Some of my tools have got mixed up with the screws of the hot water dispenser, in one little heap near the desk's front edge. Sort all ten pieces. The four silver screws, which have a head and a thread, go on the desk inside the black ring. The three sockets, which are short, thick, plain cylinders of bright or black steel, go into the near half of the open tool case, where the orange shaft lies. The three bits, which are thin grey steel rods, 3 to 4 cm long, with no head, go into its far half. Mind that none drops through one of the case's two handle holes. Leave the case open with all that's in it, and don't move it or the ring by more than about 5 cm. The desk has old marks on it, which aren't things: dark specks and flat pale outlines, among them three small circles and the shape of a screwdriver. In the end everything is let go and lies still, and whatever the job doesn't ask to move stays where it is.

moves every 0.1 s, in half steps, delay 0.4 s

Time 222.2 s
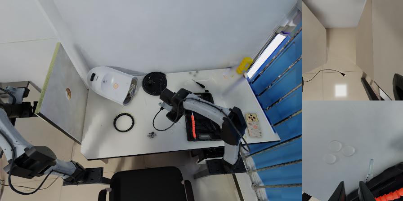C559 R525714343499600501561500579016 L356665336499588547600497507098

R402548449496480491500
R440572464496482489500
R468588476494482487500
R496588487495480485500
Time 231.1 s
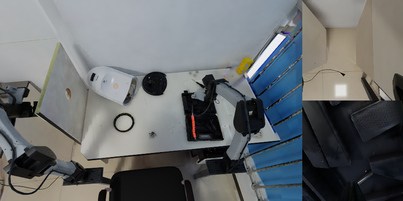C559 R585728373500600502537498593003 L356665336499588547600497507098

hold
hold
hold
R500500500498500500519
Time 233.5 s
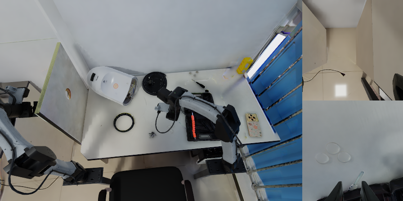C559 R523717346501600500531500595021 L356665336499588547600497507098

R417524452498514498500
R453544467497514495500
R475556479497512493500
R494552489497510495500
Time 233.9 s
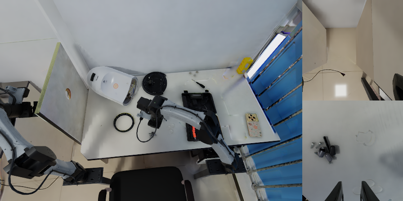C559 R500718336498600501533499594021 L356665336499588547600497507098

R495546495498508498500
R494532501500506500500
R491516502502506502500
R491508502501506504500
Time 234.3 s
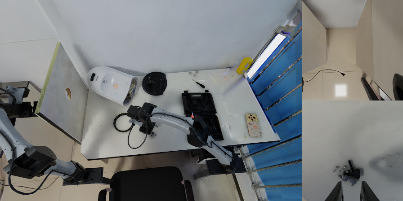C559 R494726332502600500536500593021 L356665336499588547600497507098

R494506501
R496504501
R494500501
R496500501
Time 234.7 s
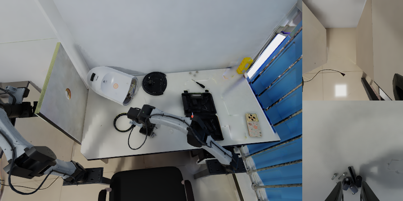C559 R494729332503600499537500593021 L356665336499588547600497507098

hold
hold
hold
hold
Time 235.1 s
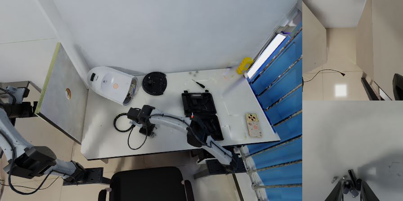C559 R494730332502600500539500592021 L356665336499588547600497507098

hold
R500496500
R500496498
hold
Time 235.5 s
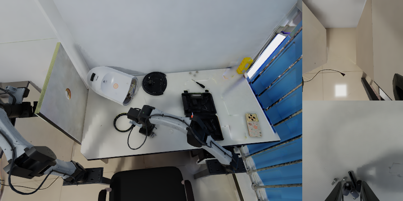C559 R494730332502600499540500592021 L356665336499588547600497507098

hold
R500496500
R500496500
R496506499
R494514497
R494516497
R494520497
R494520497
R494520497
R493516497
R492514499
R490516498
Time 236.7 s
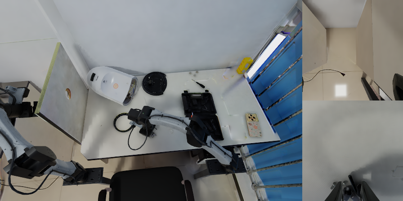C559 R494733332502600499540500592021 L356665336499588547600497507098

R494516497
R494512497
R494506497
R494504497
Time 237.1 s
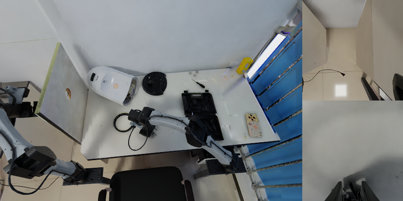C559 R494735332502600499540500592021 L356665336499588547600497507098

R494504497
R497504495
R497504495
R498504498
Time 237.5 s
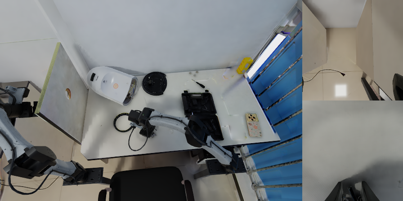C559 R494736332502600499540500592021 L356665336499588547600497507098

hold
hold
hold
R500500500500500498495
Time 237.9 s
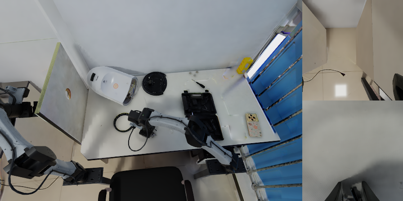C559 R493736331501600500540500592021 L356665336499588547600497507098

R500498500500500498495
R500498500500500498495
R500498502500500500495
R500500502500500500495
R500500502500500500495
R500500502500500500495
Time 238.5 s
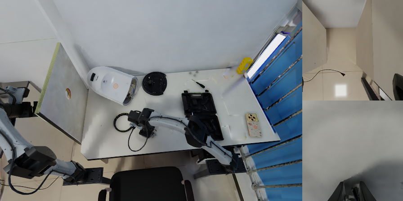C559 R493736331501600500540500592016 L356665336499588547600497507098

R500500502500500500495
R500500502500500500495
hold
hold
